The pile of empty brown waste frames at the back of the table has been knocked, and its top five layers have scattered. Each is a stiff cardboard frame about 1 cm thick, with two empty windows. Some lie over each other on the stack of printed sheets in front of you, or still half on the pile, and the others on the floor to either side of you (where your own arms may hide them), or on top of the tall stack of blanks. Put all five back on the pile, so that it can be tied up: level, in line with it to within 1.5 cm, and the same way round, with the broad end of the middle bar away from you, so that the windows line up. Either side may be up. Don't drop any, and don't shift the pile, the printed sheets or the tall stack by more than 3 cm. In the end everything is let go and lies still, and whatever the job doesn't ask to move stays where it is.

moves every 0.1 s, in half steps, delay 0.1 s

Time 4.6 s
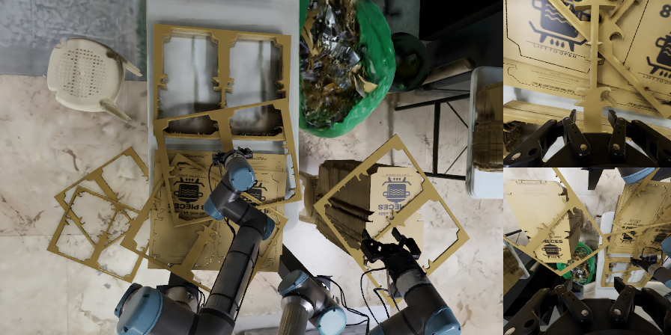C599 R623725195499586550400500499088 L526820250496597524401501483070

L500502498500500498460
L500498500500500498460
hold
L500494500500500500460
L500492500500500500460
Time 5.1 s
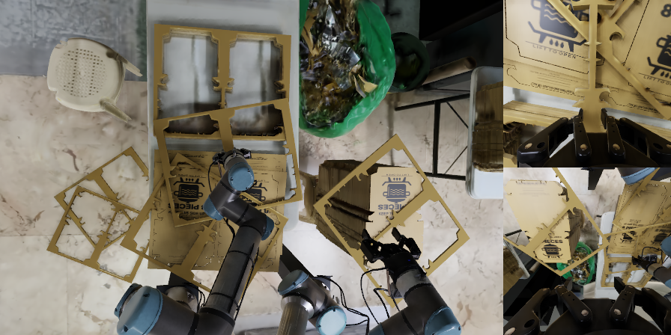C599 R623725195499586550400500499088 L526821250497597524401501483040

L500488500500500500460
L500484500500500500460
L500472502
L500462502
L503454504
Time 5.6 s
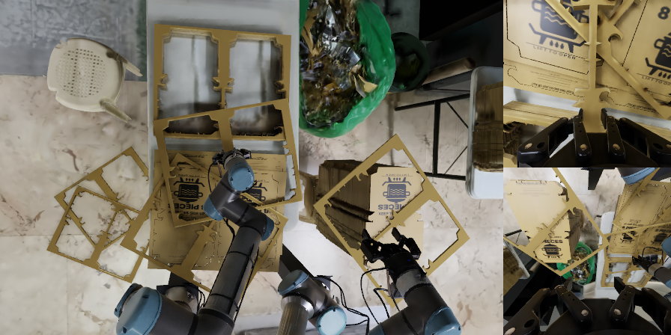C599 R623725195499586550400500499088 L525820249497597524401501483040

L502448502
L502454502
L502464502
L502476502
L502484502
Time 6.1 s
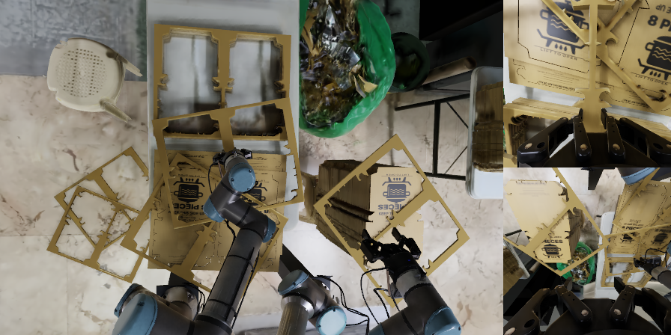C599 R623725195499586550400500499088 L525814249497597524401501483040

L503488504
L502492502
L500494502
hold
hold
